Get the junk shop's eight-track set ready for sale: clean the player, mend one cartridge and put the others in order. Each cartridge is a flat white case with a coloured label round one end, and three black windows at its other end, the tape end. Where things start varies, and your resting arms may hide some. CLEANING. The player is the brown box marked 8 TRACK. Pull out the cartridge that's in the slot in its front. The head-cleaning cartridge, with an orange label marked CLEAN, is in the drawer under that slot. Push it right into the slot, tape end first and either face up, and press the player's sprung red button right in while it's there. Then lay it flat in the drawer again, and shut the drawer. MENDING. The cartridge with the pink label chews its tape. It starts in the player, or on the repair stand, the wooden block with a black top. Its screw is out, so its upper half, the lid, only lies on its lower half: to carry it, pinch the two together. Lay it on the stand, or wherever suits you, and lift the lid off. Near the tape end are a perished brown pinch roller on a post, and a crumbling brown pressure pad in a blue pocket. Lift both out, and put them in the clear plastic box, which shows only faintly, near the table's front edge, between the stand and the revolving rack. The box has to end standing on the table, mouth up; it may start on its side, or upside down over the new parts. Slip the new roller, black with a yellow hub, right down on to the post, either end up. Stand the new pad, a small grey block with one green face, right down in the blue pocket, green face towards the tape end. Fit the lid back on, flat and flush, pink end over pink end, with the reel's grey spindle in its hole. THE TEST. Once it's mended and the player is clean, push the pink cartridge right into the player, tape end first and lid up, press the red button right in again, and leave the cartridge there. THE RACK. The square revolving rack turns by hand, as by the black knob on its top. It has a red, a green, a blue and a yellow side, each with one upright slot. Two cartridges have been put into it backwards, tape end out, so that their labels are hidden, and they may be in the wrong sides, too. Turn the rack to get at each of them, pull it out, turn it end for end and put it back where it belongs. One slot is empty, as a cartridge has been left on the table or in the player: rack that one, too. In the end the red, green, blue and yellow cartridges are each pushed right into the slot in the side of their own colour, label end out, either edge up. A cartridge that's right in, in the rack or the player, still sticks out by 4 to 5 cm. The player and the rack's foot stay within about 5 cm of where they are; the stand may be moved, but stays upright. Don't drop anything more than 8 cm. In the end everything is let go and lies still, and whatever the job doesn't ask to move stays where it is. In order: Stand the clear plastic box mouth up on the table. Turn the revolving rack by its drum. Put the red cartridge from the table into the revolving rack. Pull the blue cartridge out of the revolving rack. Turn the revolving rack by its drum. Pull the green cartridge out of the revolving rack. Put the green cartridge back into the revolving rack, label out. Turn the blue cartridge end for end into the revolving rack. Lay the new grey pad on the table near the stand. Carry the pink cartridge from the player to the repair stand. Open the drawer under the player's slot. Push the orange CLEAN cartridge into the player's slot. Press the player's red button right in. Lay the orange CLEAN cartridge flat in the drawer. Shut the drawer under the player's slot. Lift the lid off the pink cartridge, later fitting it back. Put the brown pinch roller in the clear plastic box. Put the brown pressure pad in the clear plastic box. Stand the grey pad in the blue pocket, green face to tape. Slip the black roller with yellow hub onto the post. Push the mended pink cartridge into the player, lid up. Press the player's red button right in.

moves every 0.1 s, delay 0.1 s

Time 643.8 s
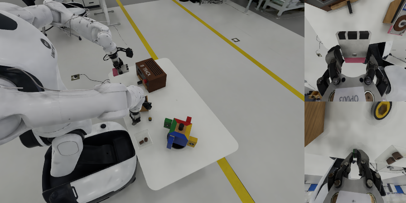C552 R471714371492599494562500422011e467593322 L445669451519598505524500403073e361586476

R505471500500515499500
R508471505500526497500
R506472511501530498500
R505472515501531499500
R507474519502531499500e503494495
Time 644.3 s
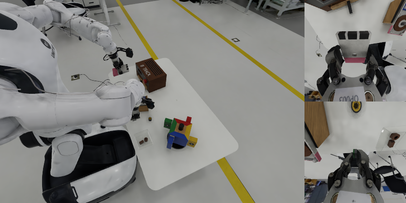C552 R473700373494600495529497404011e471588315 L445669451519598505524500403073e361586476

R506475522502530499500e502481510
R511474524500530498500
R513474529500531497500
R513478530500531498500e495490518
R510481530501530499500e494489521
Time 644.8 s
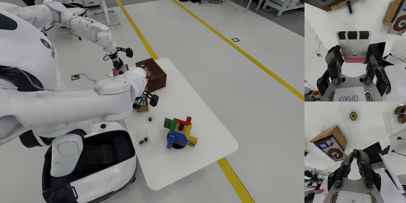C552 R477689385494600500471498404011e471584318 L445669451519598505524500403073e361586476

R513484530501529498500
R511487529501529499500
R509492528501530500500
R507497527501530501500
R506503524502530501500
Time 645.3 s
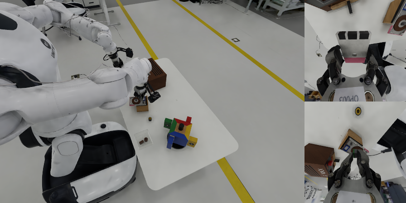C552 R483683400497600504420501439011e466585328 L445669451519598505524500403073e361586476

R504506521502530501500
R501512515502529502500e487528507
R500515512502528502500e486530505
R495517506502522504500
R495514504501516503500
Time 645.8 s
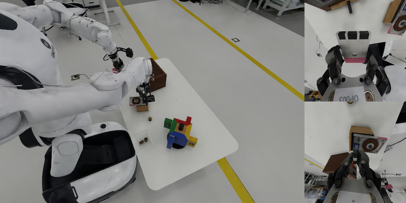C552 R486687407500600509402501483011e461593333 L445669451519598505524500403073e361586476

R497507502500508501500
R498503501e497507499
Re499505498
R498501501
R499500500
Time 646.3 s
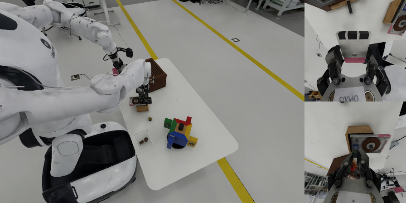C552 R485690408500600509400500493011e459597334 L445669451519598505524500403073e361586476

hold
hold
hold
hold
R500502499
R500505499501499500500
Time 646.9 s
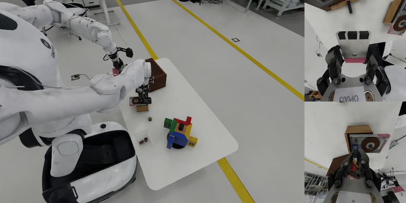C552 R485690408499600509400500493011e459598334 L445669451519598505524500403073e361586476

R499505499
R499507499e495512498
R499508500e492513501
R495508500
R496505501
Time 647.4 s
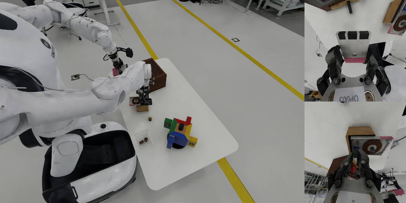C552 R485693408499600510400500492011e457601333 L445669451519598505524500403073e361586476

R499504501
R498505501
R498506500
R500500500
R500500500
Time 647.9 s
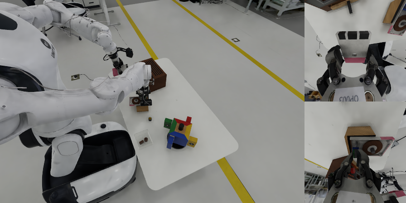C552 R485694408499599510400500492011e456601334 L445669451519598505524500403073e361586476

hold
hold
hold
hold
R499497500501501500500
R498494500
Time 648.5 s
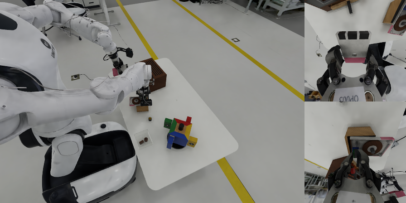C552 R485693408499599510400500492011e457601334 L445669451519598505524500403073e361586476

R500492498500502499500
R501492498
R500495498
R501499498e501505494
Re500505496
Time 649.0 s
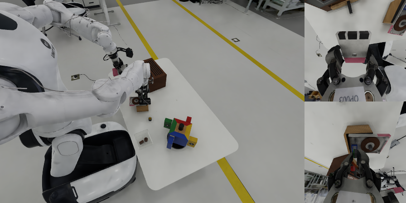C552 R485690408501599510400501494011e459600331 L445669451519598505524500403073e361586476

R498502499
hold
hold
hold
hold
